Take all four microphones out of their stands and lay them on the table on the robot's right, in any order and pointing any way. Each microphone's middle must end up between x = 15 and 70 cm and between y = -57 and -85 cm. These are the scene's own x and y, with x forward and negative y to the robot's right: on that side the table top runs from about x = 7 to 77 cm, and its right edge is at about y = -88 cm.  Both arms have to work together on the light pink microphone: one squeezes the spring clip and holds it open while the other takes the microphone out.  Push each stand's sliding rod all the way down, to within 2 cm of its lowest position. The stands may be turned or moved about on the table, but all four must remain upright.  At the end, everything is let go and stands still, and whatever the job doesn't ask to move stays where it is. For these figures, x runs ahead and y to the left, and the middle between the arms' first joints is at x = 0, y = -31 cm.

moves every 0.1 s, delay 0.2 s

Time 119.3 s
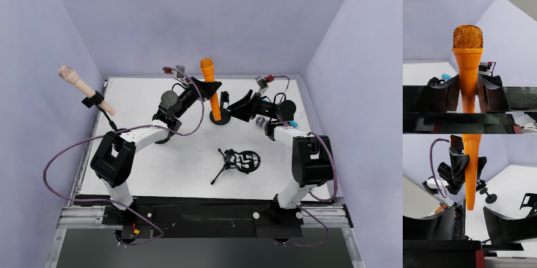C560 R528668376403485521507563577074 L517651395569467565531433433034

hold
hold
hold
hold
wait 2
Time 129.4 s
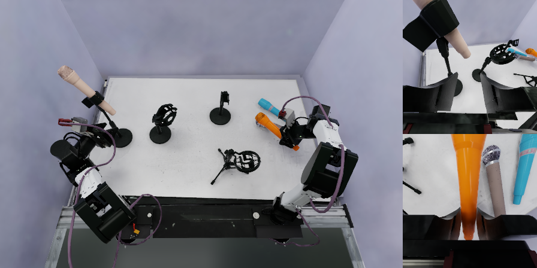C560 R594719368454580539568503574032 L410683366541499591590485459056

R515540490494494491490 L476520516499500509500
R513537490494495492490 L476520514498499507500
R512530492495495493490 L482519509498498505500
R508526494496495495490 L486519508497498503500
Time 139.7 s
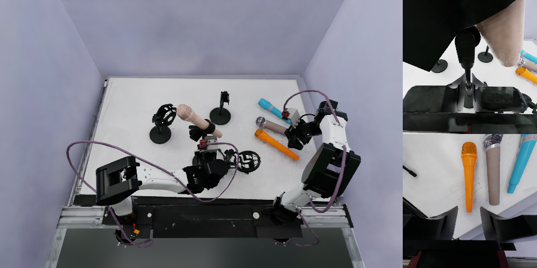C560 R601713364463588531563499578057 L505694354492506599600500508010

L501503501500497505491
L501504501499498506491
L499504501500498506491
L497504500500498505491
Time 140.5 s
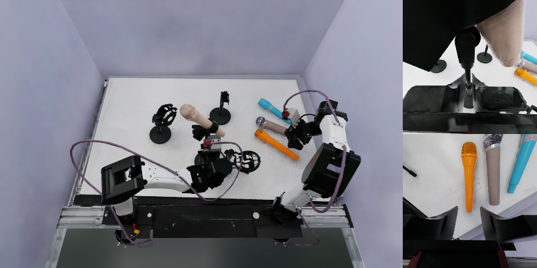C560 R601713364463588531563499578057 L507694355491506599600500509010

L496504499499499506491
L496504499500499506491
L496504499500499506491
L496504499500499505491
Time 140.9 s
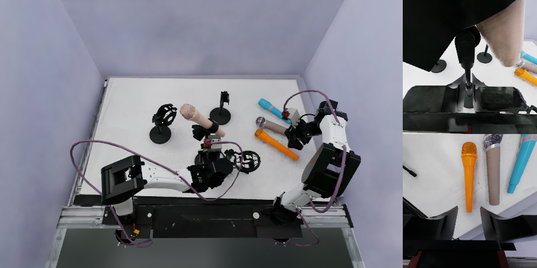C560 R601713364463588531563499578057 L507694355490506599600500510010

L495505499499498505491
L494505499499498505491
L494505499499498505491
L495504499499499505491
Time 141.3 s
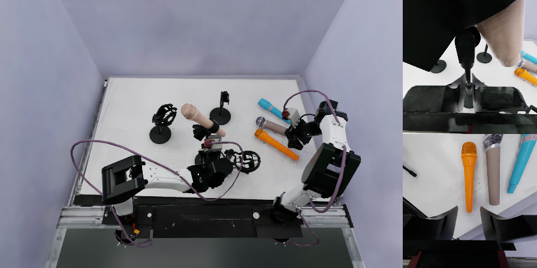C560 R601713364463588531563499578057 L508694355491506599600501509010

L495504498499499506491
L495504498499499506491
R491493500501498503517 L493508498499499507540
R482486499502496507517 L491511497498500509540
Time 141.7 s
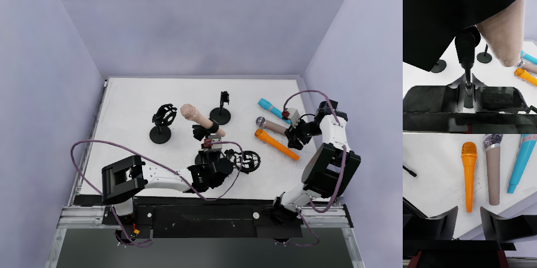C560 R601713364463588531563499578057 L507694355490506599600500510010

R470477498504493511512 L490513497498500510540
R459470498505491514500 L489516496497501511509
R456468498506490515500 L487517496497500512505
R453467497506490517500 L486517488497501512500
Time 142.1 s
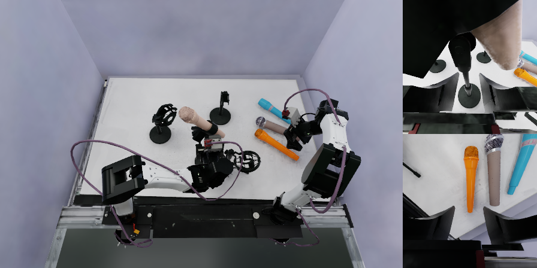C560 R599710364460586530561500580074 L508694355491506599600500509052

R453467496506490518500 L485516480497502513500
R451467495505490519500 L484515473497502512500
R450464494506489520500 L482507470498506510500
R450463494506489520500 L477500472499508507500
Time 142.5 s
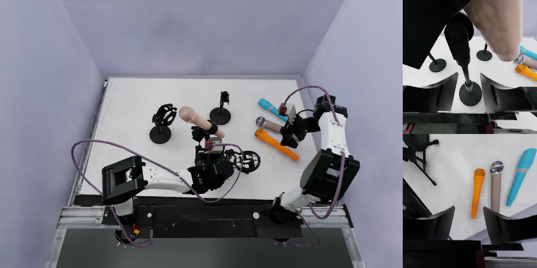C560 R588701364448580531553502585074 L508696352494508600600504506055

R451463493506489520500 L475495474501510505500
R450462492505489520500 L478493481501512503529
R450462491505489520500 L483493486500515503529
R451461491505489520500 L484494491500516503520
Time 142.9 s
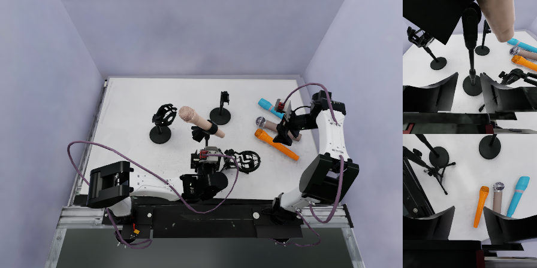C560 R577692363435570529544504590074 L505696343504508600600504496059

R451461490505489521500 L485495493500517503500
R452460490505489521500 L484498495500518504500
R452460489504489521500 L484501497499518505500
R453460489504489521500 L483503499499518505500
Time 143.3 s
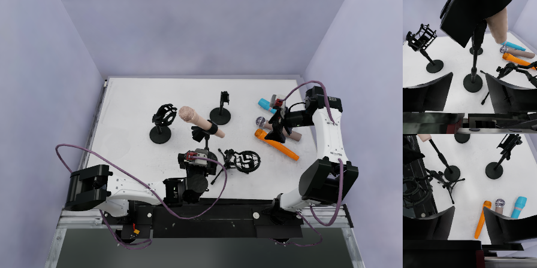C560 R565683361423559524533504594074 L501691340520508598598499480084

R453459489504489520500 L484504501499518505500
R454459489503489520500 L484509500499519507500
R454459488502488520500 L485512499499520508500
R455459488501488520500 L486515498499521509500
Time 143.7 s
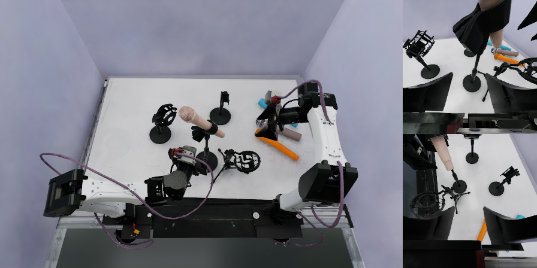C560 R553673359414547518521502598074 L497686340536505593593492465084

R457461488500488520500 L487517497499521509500
R457463488499487519500 L489518496499522509500
R456464489498485519500 L490519495499523508500
R460467492498486517500 L492521494499522508500
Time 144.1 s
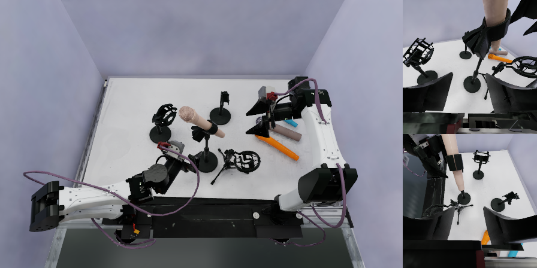C560 R541663356407535508509500600074 L491682342550502586586489450084

R459470493497485516500 L493520494500524507500
R459473492496485515500 L495519494500525506500
R463476493496486514500 L497520494500523505500
R464483494496490511500 L499516493503524502500
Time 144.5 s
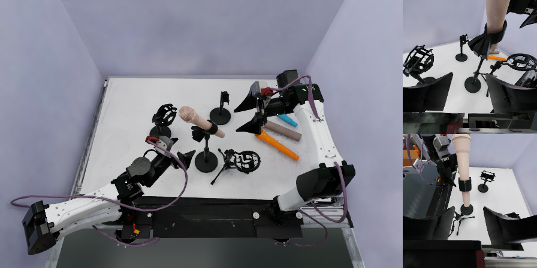C560 R529654354403525496495498600074 L487679344564498577576488437084

R467490495496493509500 L502513492505526500500
R473495496496496507500 L502510493505521498500
R483494496497497506500 L504501494507523496500
R492492500498498505500 L507496492508526494500
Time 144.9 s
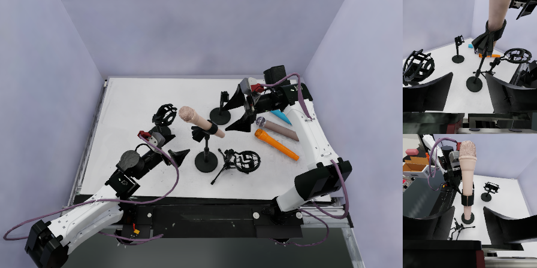C560 R519651352403519486486499599074 L483680346575494566566490425084

R495496500498498504500 L504499494506521496500
R496499498497498503500 L504500493505522496500
R497500497497497503500 L506498488506526497500
R497501496497497503500 L505494490507528497500
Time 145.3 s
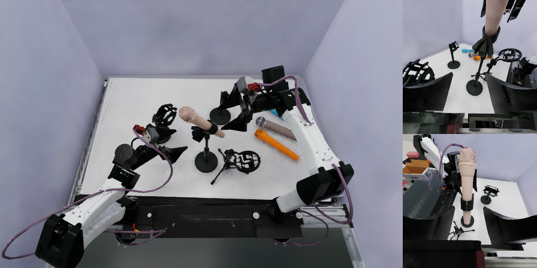C560 R517649352402517487486498599074 L483678349583487554553492416084

R497502495497497503500 L504494493506528498500
R497502495496497503500 L508489490506524498500
R497502495496497502500 L509483488508519498500
R498501494496497502500 L508486489507513499500
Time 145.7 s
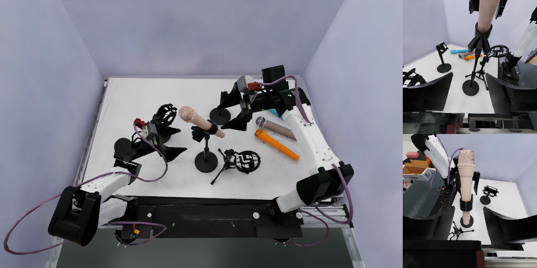C560 R517649353402516487487497599074 L485679349594483530529491405084

R498501494497497502500 L505494494503508500500
R497501494497497502500 L503501498499504500500
R497501494497497503500 L502505499497502501500
R497501494497497503500 L501507501496500501500
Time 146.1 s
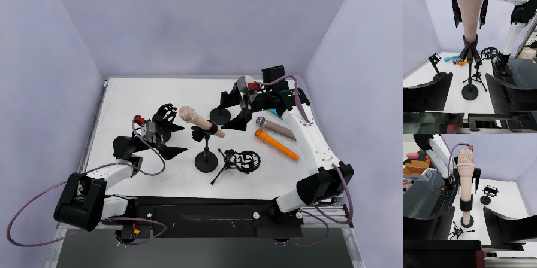C560 R517649353402516487487498599074 L487673347597479515515500401084

R497501494497497503500 L501507502496500501500
R498501494497497502500 L500507503495499501500
R498501494497497502500 L500507503495499500500
R498501493497496502500 L501507503495499500500
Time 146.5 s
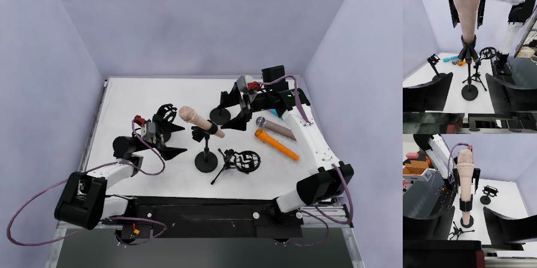C560 R517649353402516487487498599074 L487673346597479513514501401084

R498501494497496502500 L501507503495499500500
R498500494498497503500 L501508503495499501500
R497499496498497503500 L500508504495499501500
R497499496498497503500 L500508504494499501500
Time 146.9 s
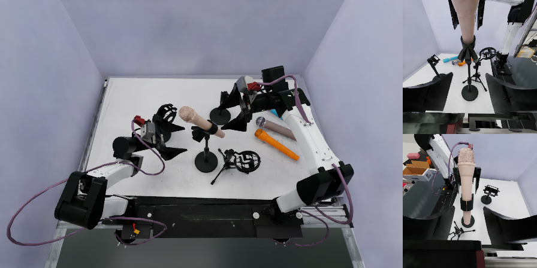C560 R517650352402516487487499599074 L487673346597479513513502401084

R497500495498497503500 L501508504494499501500
R497500495498497503500 L501508504494499501500
R497500495498497503500 L501508504494499501500
R497501495497497503500 L500508504494498501500
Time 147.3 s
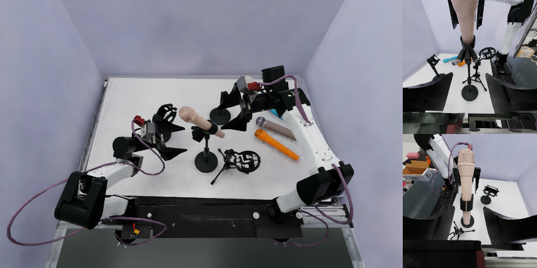C560 R517649353402516487487498599074 L487673346597479512513502401084

R498501494497497502500 L501508504494498501500
R498501494497497502500 L501508504494498501500
R498501494497497502500 L500508504494498501500
R498501494497497502500 L500507505495498501500
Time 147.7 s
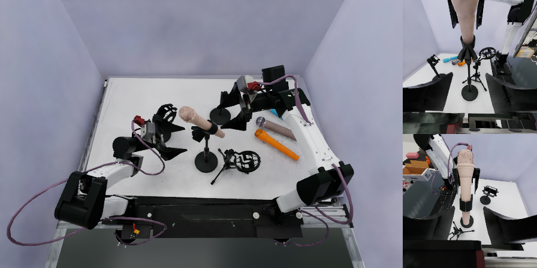C560 R517649353402516487487498599074 L487673346597479512513502401084

R498501494497497502500 L500507505495498501500
R498501494497497502500 L500507504495498501500
R498501494498497503500 L500507504495498501500
R497501494498497503500 L500507504495498501500
R497501495498497503500 L500507504495498501500
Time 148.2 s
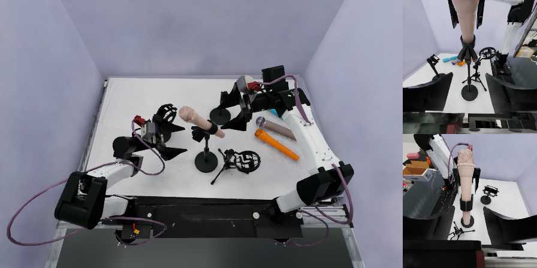C560 R517649353402516487487499599074 L487673346597479512513501401084

R498501494497497502500 L501507504495498501500
R498501494497496502500 L500506504495498500500
R498501494497496502500 L500505503497498500500
R497501495498497502500 L500503503
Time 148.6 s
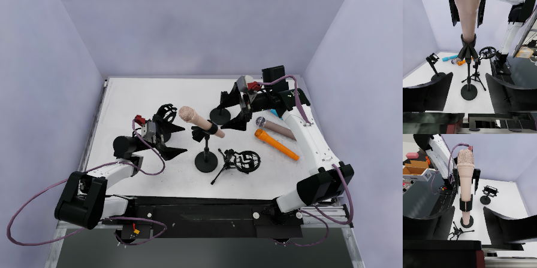C560 R517649353402516487487498599074 L487674346597480513513499401084

R497500496498497503500 L500503503
R497500497498497503500 L500503503
R497500496498497503500 L500503503
R497500496497497503500 L500503503
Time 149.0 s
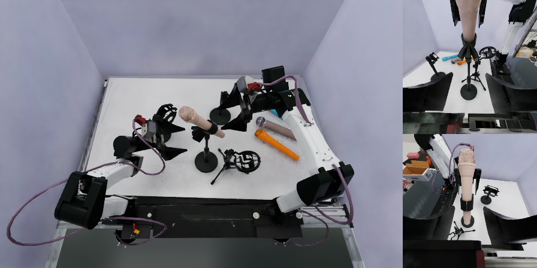C560 R517649352402516487487498599074 L487674346597480513513499401084

R497500496497497503500 L500503503
R497501495497497503500 L500503502
R497501495497497503500 L499503501
R497501495497497502500 L499503501
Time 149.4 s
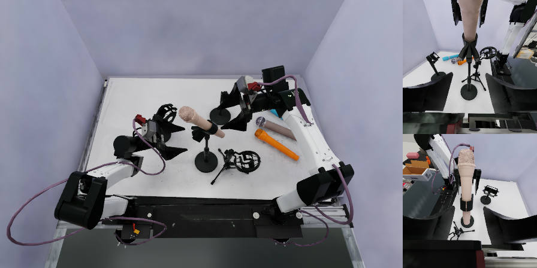C560 R517649353402516487487498599074 L487674346597480514514498401084

R497502494497497502500 L500503500
R498502494497496502500 L500503500
R489502492497497502500 L509500502500501500500
R480502489498497502500 L518496505501501501500
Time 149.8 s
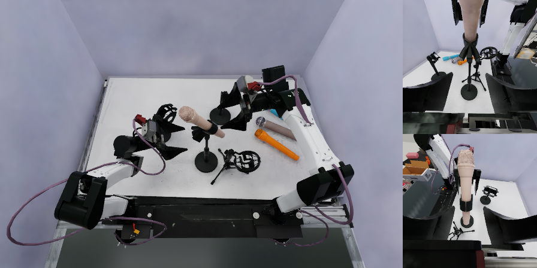C560 R517649353402516487487498599074 L487674347597480515515498401084

R467503487499498502500 L530493508502502501500
R460502488 L536490512
R458501493 L533495514
R460501499501504502500 L526499513499497501500
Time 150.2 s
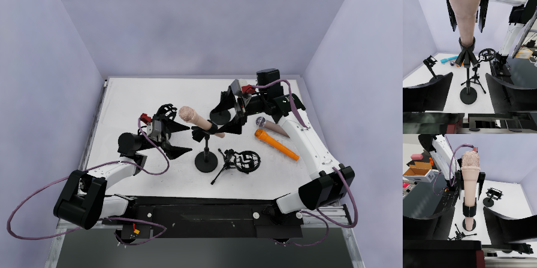C560 R511650349403515483483499599074 L493672346597479510511500401084

R471503503500505501500 L515502512499496501500
R476504504500505501500 L507502510500497501500
R479503504500504501500 L502501508
R484505503499503501500 L501500506
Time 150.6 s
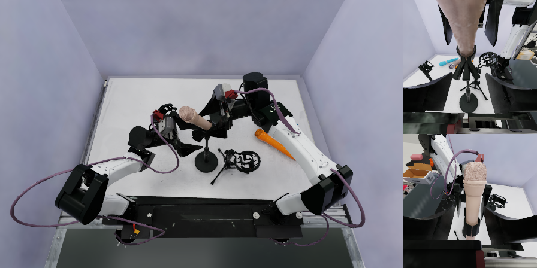C560 R500650346403515483483498598074 L502671348597480510511500401084

R489508503 L500497503
R493510505498502500500 L499495500
R496512505498502499460 L499495499
R498514504498501499460 L499494499
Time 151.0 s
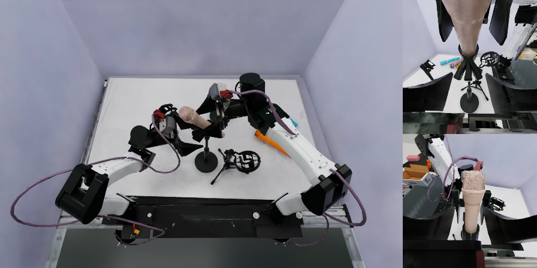C560 R497649346402514485485496599074 L502671348597481512512500401084

R498514503498501499460 L499493499
R498514502497500499465 L499493499
R498514502497500499466 L499493499
R499514502497500499466 L499493499
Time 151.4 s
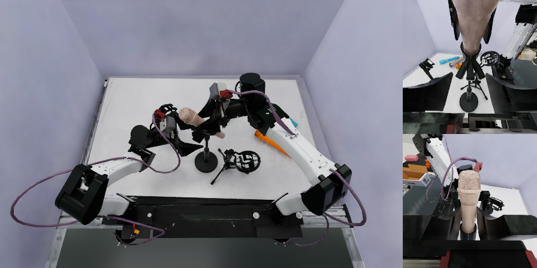C560 R496648346402513486486496599035 L502672349598482512512499401084

R499514502497500499466 L499492499502500499460
R499514502497500499490 L499493499502500499460
R498514501497500499490 L499494500502500499460
R498513499497499499490 L499494500502500499460
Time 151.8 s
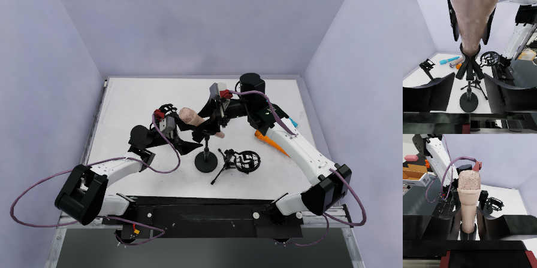C560 R496649347402513487486495599035 L502672348598482512512499401060

R497512499497499499490 L500493500502500499460
R497511499497499499490 L500493499502500499462
R497511499497499499490 L500493499503500499462
R497511499497499499490 L499493499503500499462
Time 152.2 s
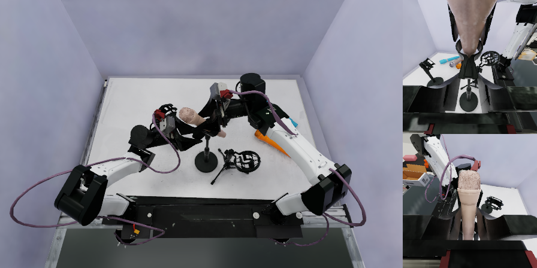C560 R497649347402514487487495599035 L502672348598482513512498401039

R497511499497499499490 L499493500503500498490
R497511499497499499490 L499493500503500498490
R497510499 L500493499503500498490
R497510499 L500493499503501498490
R497510499 L500493499503500498490
R498509499 L499493499503500498490
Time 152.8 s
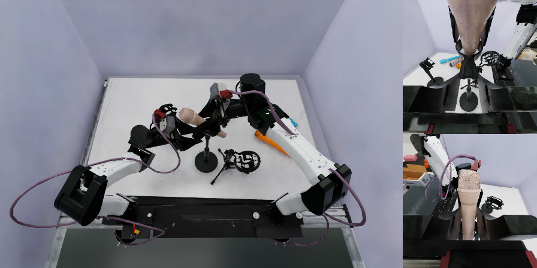C560 R497650347402514487487496599035 L502672349598482513513498401039

R498506499 L500496499501501499490
R498503499 L500499499500501500490
R498502499 L500502499499501500490
R498502499 L500505498498501501490
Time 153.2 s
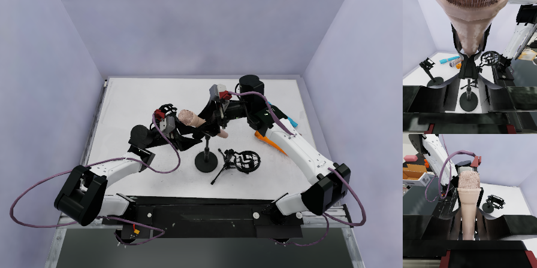C560 R497651347402514487487497599035 L502672349598482513513498401039

R498502499 L501508498497502502490
R498502499 L501508498497502502490
R498502499 L500508498497502502490
R498502499 L500507498497502502490
R498502499 L501508498497502502490
R498502499 L501508498497502502490
R498501499 L501508498497502502490
L500507498497502502490
L500508498497502502490
L501507498497502502490
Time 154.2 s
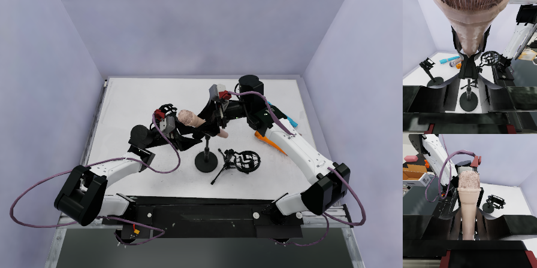C560 R496652347402514487487498599035 L502672349598483513513498401039

L501508498497502502490
L501508498497502502490
L500507498497502502490
L501507498497502502490
R499487498504498503490 L501507498497502502490
R499472497508497506490 L501507498497502502490
R493461495508498506490 L500509499498501501490
R487451494508498506490 L500511499
R484443494507499505490 L501511498
R485441497505502504490 L501511498
R486444500503505503490 L500511499
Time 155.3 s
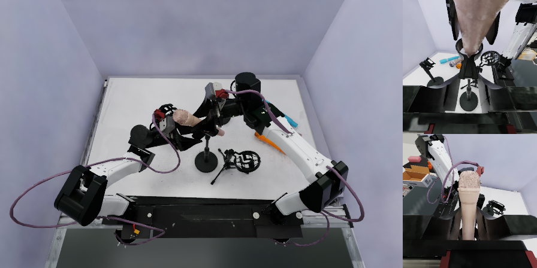C560 R492646345402512482481494598035 L502672349598483513513498401039

R486447501501506501490 L500511499
R486449502501506501490 L500511499
R487449503501507501490 L500511499
R504455503500508499490 L500526497492502504490
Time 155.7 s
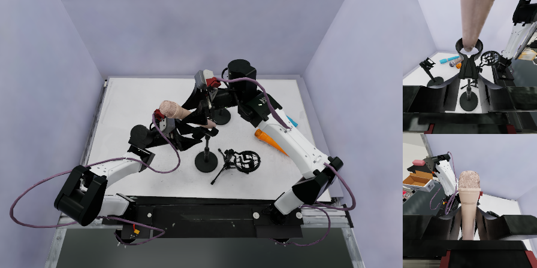C560 R484631343403509479478491597035 L502672349598483513513498401039

R519458502499509498490 L500542495486504508490
R527467503499509497490 L501546493484504509490
R537484504500509496490 L500560491481505512490
R545502509500510494490 L499574489478505516490
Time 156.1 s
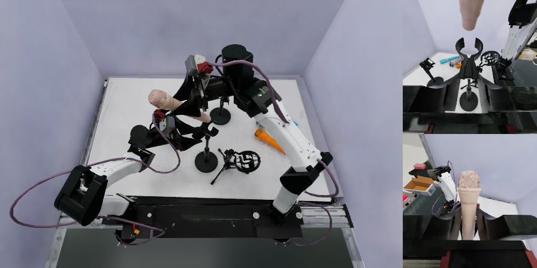C560 R481619341403510480479492597035 L502672349598482513513498401039

R538507510500509495490 L498572490478504515490
R543505505502508496490 L497586488475505518490
R533493497505504500490 L498583488475505518490
R528487494507503501490 L498579488475505517490
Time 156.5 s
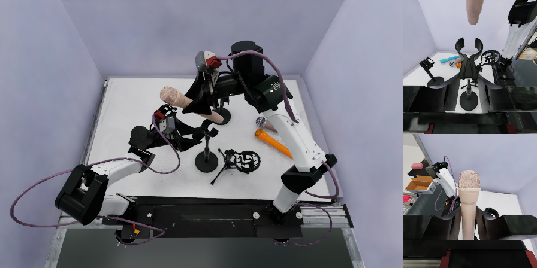C560 R489623345402517486486500599035 L501673349598483513513499401039

R520482494507502503490 L498571487476505516490
R527493496507503501490 L496575487475504517490
R526491497507503501490 L496574487475504517490
R525490497507503501490 L496573487475504517490
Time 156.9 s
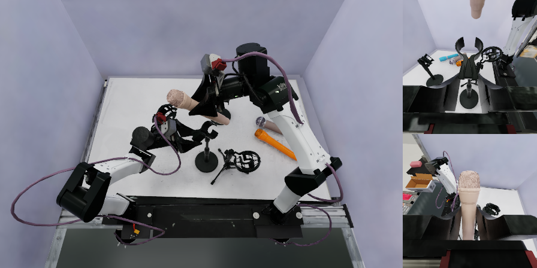C560 R492625345403519487487501599035 L502677349598485513513499401039

R519483495507502503490 L497571487475504516490
R526492496507503501490 L496576486474504517490
R526491497507503502490 L496575486475504516490
R524490496506503502490 L496574487475504516490
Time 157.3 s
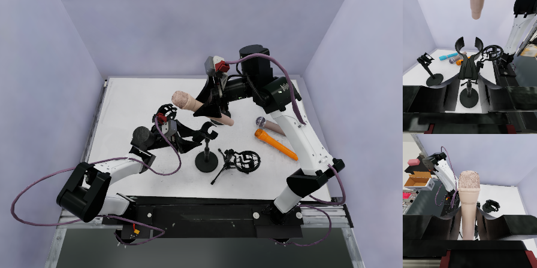C560 R496627345403522489489502599035 L502678349598486513513499401039

R518484495507502503490 L496572487475504516490
R525493496506503501490 L495574486474504517490
R524494496506503501490 L495573485474504516490
R523492496506503501490 L495573485474504516490
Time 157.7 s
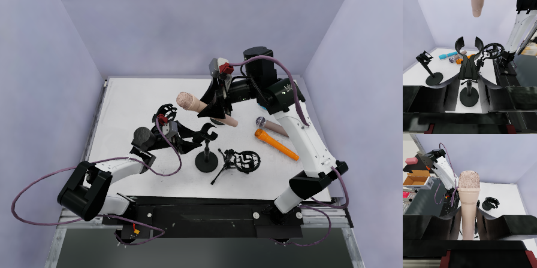C560 R499629346403523491491502600035 L502680349598487513513499401039

R517486494507501502490 L496571485474504516490
R515485495507501503490 L495570485474504516490
R525495497507503500490 L495575485474504517490
R525494497507503501490 L495575485474504516490
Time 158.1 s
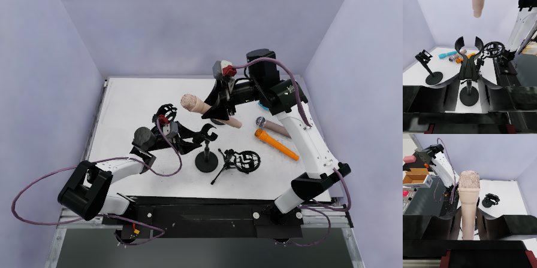C560 R502632346404526492493503600035 L502681349598488513513499401039

R523493496506503501490 L495574484474504516490
R516487494506501502490 L495571485474504516490
R523495496506502501490 L494573484474503516490
R523494496506502501490 L494573484474503516490
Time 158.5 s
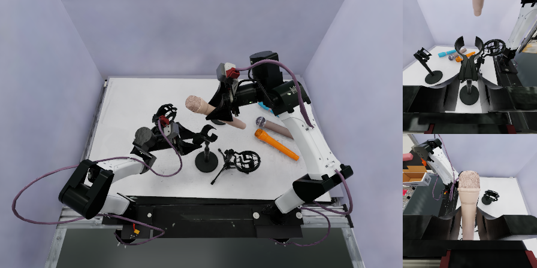C560 R505634347404528494495503600035 L502683349599490513513499401039

R521493496506502501490 L494572484474503516490
R515487494507501502490 L494570484474503516490
R523495495506502500490 L493574484474503516490
R522494495506502501490 L493573484474503516490
